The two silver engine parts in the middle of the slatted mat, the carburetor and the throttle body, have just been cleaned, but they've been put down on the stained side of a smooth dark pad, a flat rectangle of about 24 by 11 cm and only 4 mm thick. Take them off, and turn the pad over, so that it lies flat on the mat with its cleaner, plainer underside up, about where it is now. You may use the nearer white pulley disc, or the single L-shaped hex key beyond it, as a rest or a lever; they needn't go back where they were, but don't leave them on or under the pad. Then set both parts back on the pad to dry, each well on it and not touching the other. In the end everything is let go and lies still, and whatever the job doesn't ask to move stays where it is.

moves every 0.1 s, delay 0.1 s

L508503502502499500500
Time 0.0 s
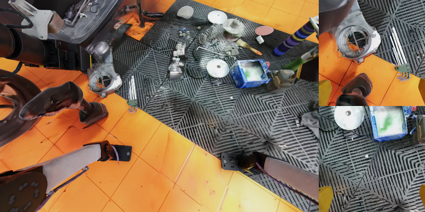C572 R609570296499590543600504494094 L430569311503589545600501491095

L516506504503499501500
L531513508505498500500
L539513512507496500500
L551522520508493499500
L558530528508491499500
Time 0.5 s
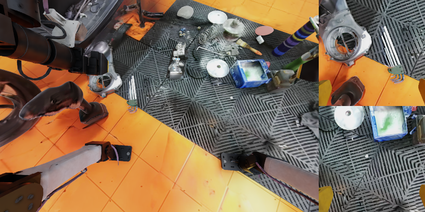C572 R609570296499590543600504494094 L442576313504589545599503487095

L562533532510489499500
L563532535511487499500
L563531536513486498500
L564529536514486497500
L565525536515486496500
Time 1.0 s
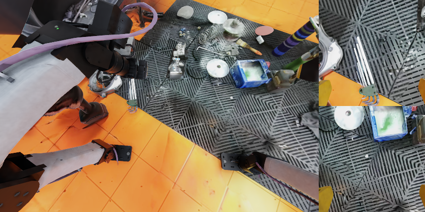C572 R609570296499590543600504494094 L473594322501586551599506489095

L567522537516487495500
L567522537515488495500
L568520537515488495500
L565516537515489495500
L561516533515490495500
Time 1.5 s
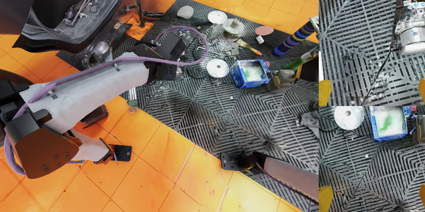C572 R609570296499590543600504494094 L501610332497580560600506497095

L550516529513491496500
L542516527512492497500
L530514524510494497500
L520513521509496498500
L510509516508496499500
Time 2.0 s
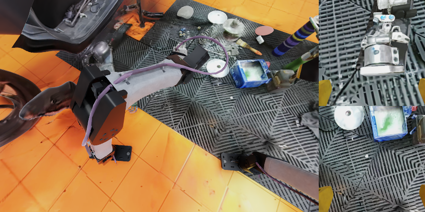C572 R609570296499590543600504494094 L518621339496574567600504501095

L507505514507497499500
L505501510506497499500
L503499507504498499500
L501499505503498500500
L500500503
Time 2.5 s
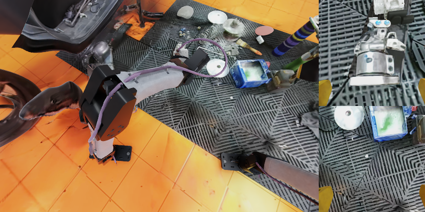C572 R609570296499590543600504494094 L520622342497571570600502503095

L499501503
L499502502
L499502502
L499502502
L499502502
L499502502
L499502502
L499502502
L499502502
L499502502
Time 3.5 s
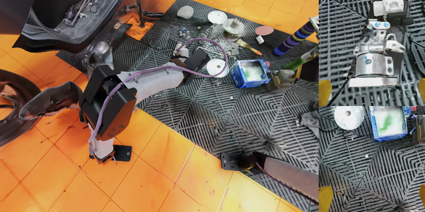C572 R609570296499591543600504494094 L519622342496571571600502503095

hold
L501498501
L501496501
L501497501
L501506506503498500500
L500514510505497501500
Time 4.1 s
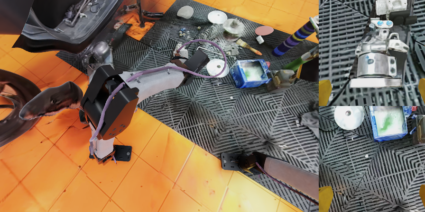C572 R609570296499591543600504494094 L519623342495570571600503504095

L499526514506497501500
L498535515507498501500
L497534512507499500500
L498530511506500500500
L499516509505500500500
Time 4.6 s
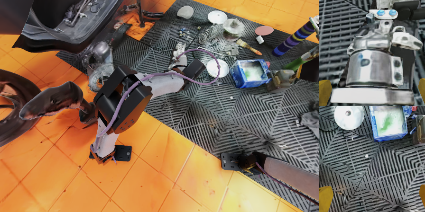C572 R609570296499591543600504494094 L519635345492566575600504507095

L500505509505500499500
L498500506503500500491
L496501504502500501491
L494503502500500502495
L494504501
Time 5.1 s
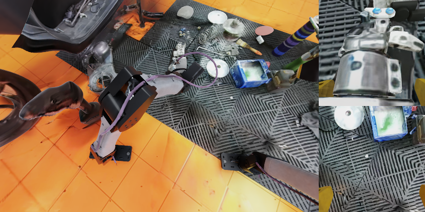C572 R609570296499591543600504494094 L521637347494562578600501507086

L493505500
L493505500
L494504500499501502460
L495504499498503502460
L497504499498503501460
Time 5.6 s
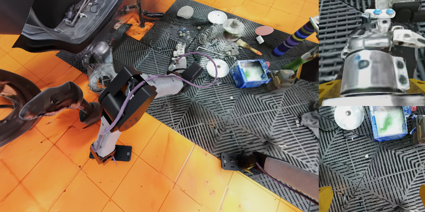C572 R609570296499591543600504494094 L520637348493562578600502507067

L498503499498503500460
L498503499498503500460
L498503499498503500460
L498503499498503500490
L498503499498503500490
L498503499498503500490
L498503499498503500490
L498503499498503500490
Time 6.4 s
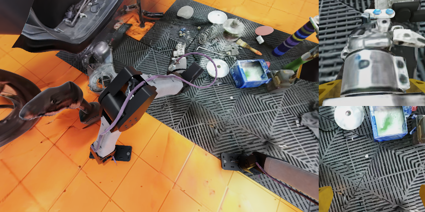C572 R609570296499591543600504494094 L520637348493562579600503507066

L498503499497502500490
L498503499497502500490
L498503499497502500490
L498503499497503500490
L499487503500502499490
L501470506502502497490
L504454507502502494490
L508439507503502491490
L498433506502503493490
L488427507502505493490
L468426522507508492490
L450430536510512492490
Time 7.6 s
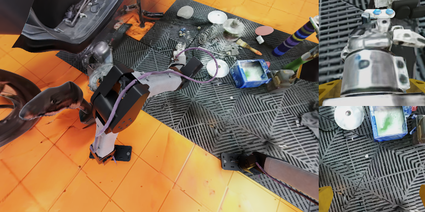C572 R609570296499591543600504494094 L518632347497569573600503501066

L439442543512514494490
L442449547514517494490
L457452544516518494490
L470450540518520493490
L484458538519518493490
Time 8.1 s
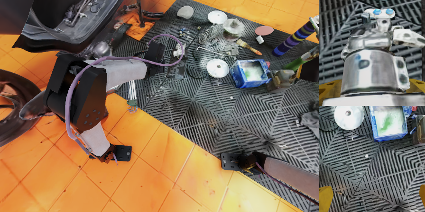C572 R609570296499591543600504494094 L486630359502573569600503493067

L492467536519516493490
L499468533520512493490
L503472531520509494490
L508478526518507494490
L509481521516505495490
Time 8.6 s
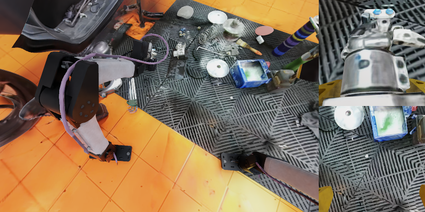C572 R609570296499591543600504494094 L479634365513569571598501481067

L509481519514504495490
L508480518514503495490
L508480518513503495490
L507485515511502496490
L505490512509502497490
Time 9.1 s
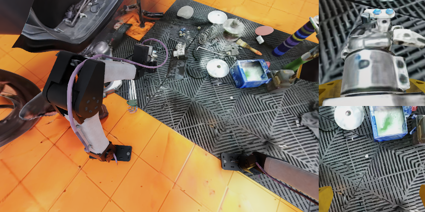C572 R609570296499591543600504494094 L479637366514568572598502479067

L504496508506502497490
L503501504503502498490
L502507500501502499490
L500511497499502499490
L500515495497502500490
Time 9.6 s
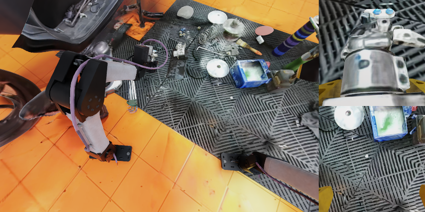C572 R609570296499591543600504494094 L480638367515566574598502479067

L499509497500501499528
L499503499502499499528
L499503499502499499525
hold
L501498501
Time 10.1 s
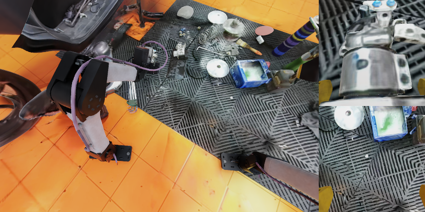C572 R609570296499591543600504494094 L479639367514566574598502479093

hold
hold
hold
hold
hold
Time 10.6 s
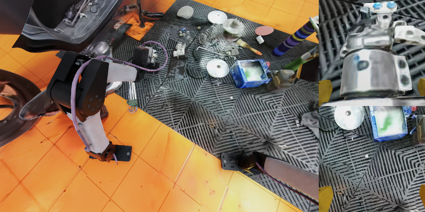C572 R609570296499591543600504494094 L479639367514565575598502479093

L501498501
L501498501
hold
hold
hold
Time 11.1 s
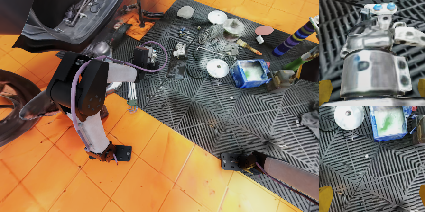C572 R609570296499591543600504494094 L479639367515564575598501480093

R495504506
R490508513501500499500
R481517525502499499500
R474524537
R466527549505499500500
R461528558508500499500
R457528563511501499500
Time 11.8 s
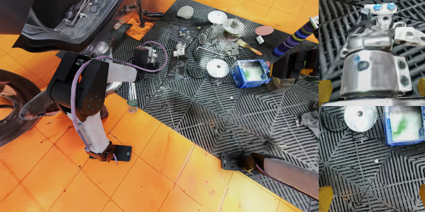C572 R595579307496591541600504501094 L479639367515564575598501480093

R456526565512502499500
R456521569514502500500
R455518571516502500500
R454519571516502501500
R453519570516501501500
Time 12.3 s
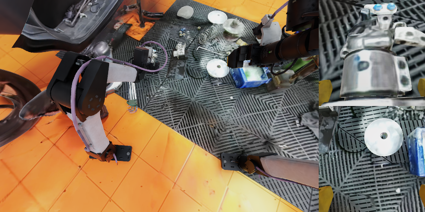C572 R575593329494587549600503506094 L479639367515564575598501480093

R452518571516501501500
R451515571516500501500
R450514571517500502495
R449515570516500502495
R450517568516500502500
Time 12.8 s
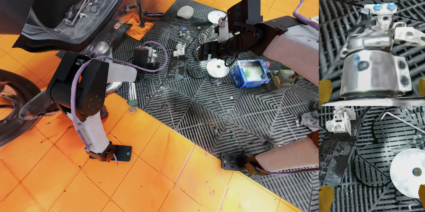C572 R557605350492583556599502511091 L479639367515564575598501480093

R450517566515500501500
R455517560515500501500
R458515556515500502500
R466516548515500502500
R471516544515500501500
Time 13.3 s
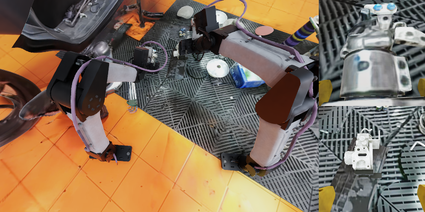C572 R537617373488574566599502515090 L479639367515564575598501480093

R480516534510501501500
R486515528505502500500
R491508521502501500500
R495505514500501500500
R499505506
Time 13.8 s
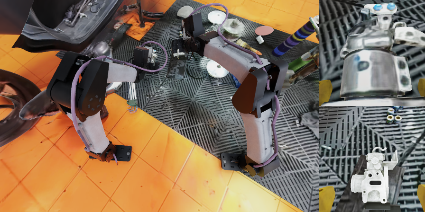C572 R531623383487570570599502515090 L479639367515564575598501480093

R500507502
R500509501
R500509502
R500508503
R500507503
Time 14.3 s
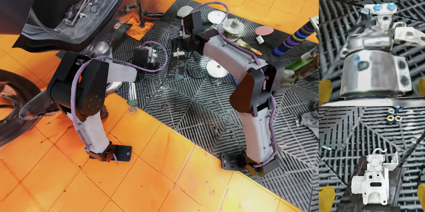C572 R531623383488571569599502515090 L479639367515564575598501480093

R500506504
R499506504
R499506503
R499506503
R500506503
R500506504
R500506503
R499506503
R499506503
R497515505502502499500
R494524507503504498500
R492533510505504499500
R489539511505504499500
R491538512506503500500
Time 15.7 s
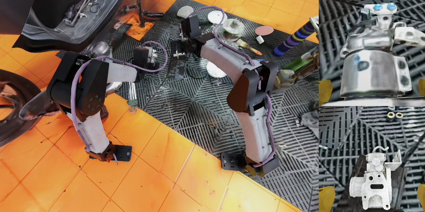C572 R530629384490570570599500514090 L479639367515564575598501480093

R494535513507503501500
R497528512508502501500
R498524512508502500500
R499517510507502500500
R499512509506502500500
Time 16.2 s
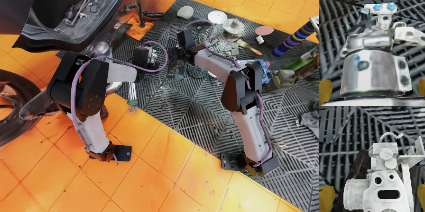C572 R528639386490568573599500513090 L479639367515564575598501480093

R500509506505501500490
R500508505504501499490
R500509503503501499495
R501508503
R501508503
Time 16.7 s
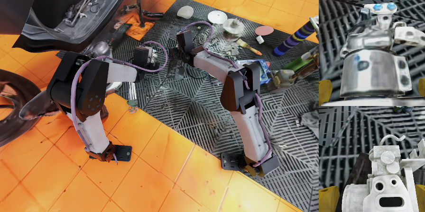C572 R528639388489565575599501513080 L479639367515564575598501480093

R501509502
R501505502501500500460
R501502503500500501460
R500503502500499501460
R499503502500499501460
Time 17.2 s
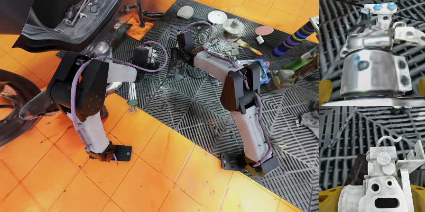C572 R528639388490565575599501512065 L479639367515564575598501480093

R497502501500499501460
R497502501
R497502501
R498503501
R497502501
R497502501
R497502501
R497503501
R497502501
R498502501
R498502502
R497482503505499502490
R495463505509499503490
R494444506511500504490
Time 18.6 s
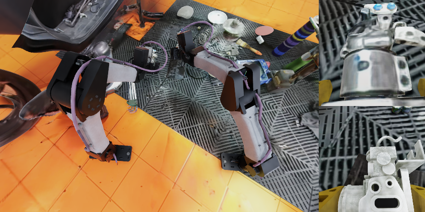C572 R528639388490565575599501512065 L479639367515564575598501480093

R494424508512501506490
R501420498510498505490
R508415489509497505490
R521419471511494505490
R530425460514491505490
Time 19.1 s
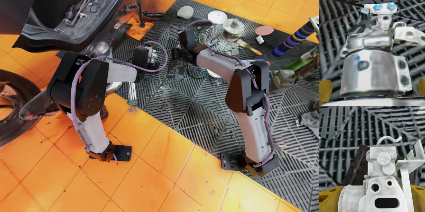C572 R530636381487570571599502516065 L479639367515564575598501480093

R538434454517490505490
R540438459520489506490
R537440463522488506490
R533441463522486506490
R531442462523485505490
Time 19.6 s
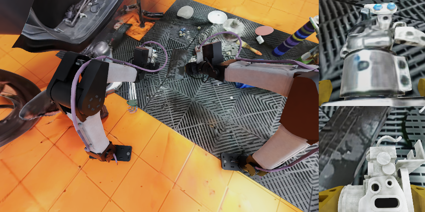C572 R551633350479574564596503528065 L479639367515564575598501480093

R531446461523485504490
R532452459522485503490
R532458458520484503490
R531465457518484502490
R530471456517483501490
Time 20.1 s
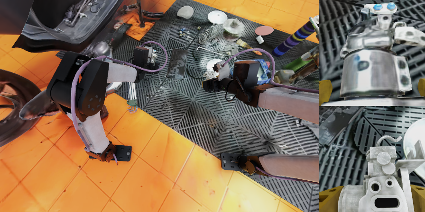C572 R569630325469571563591504541065 L479639367515564575598501480093

R525475461516484500490
R521480464515484500490
R514485472515485500490
R511490476515486500490
R505499484513488501490
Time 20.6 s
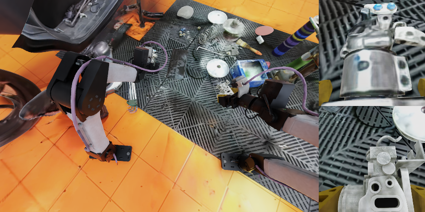C572 R580630309462568563587503549065 L479639367515564575598501480093

R501504490511490501490
R496500500512492502490
R494496508512494502490
R494492512513496502490
R496490513513497501490
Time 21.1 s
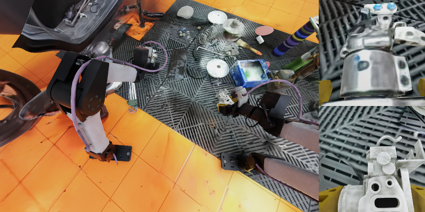C572 R582638302457568560584505554065 L479639367515564575598501480093

R494491511512496501490
R493493509510496502490
R494496507509497502490
R495499503506498502490
R496502499504499501490
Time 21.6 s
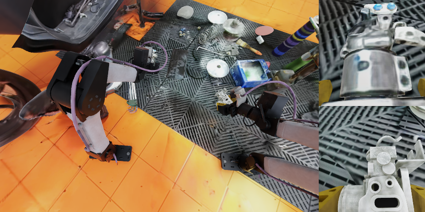C572 R582639304456565562583503555065 L479639367515564575598501480093

R496505495501499501490
R496508493499499501490
R497510491497499500490
R499505499498500500524
R502499507499500500524
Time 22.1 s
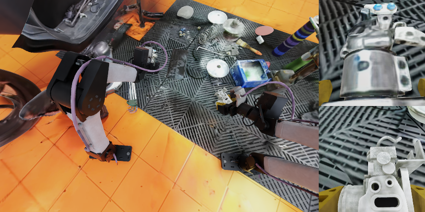C572 R581639304456563564583503555066 L479639367515564575598501480093

R502499507499500500521
R502496507
R500499502
R499501498
R499501498
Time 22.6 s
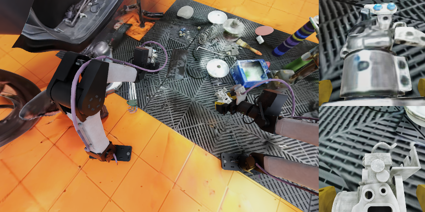C572 R582639306456564563583503555088 L479639367515564575598501480093

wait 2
R500491499501500500506 L500486499502501499500
R500482498502500501506 L499471498504501499500
R501464497504500502500 L499454492506501499500
R501450497505500503500 L499439487507501499500
R511440493501504502500 L513436480504501499500
R521439487496509500500 L526443476499501499500
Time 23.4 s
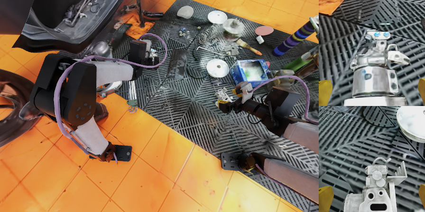C572 R582627306456560567584500555093 L480624367516558580598500480093

R534448480488516499500 L550479472490501500500
R542460475483521499500 L566507472484501501500
R548474472478525500500 L565528474484499502500
R550480471477526500500 L558544477484498503500
R546485473478525500500 L537560484488495504500
